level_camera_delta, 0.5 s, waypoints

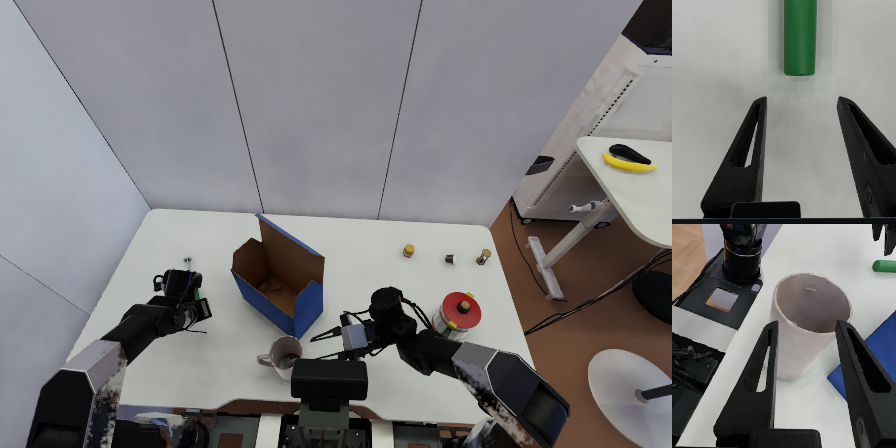R -19 696 207, -95 27 -16, -22 -22 95, 36. L -346 787 318, -19 89 42, 91 0 41, 46. Camera 853, 2 78 62, 100 -3 0

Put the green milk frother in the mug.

R500500500500500500499 L495523511498501502501
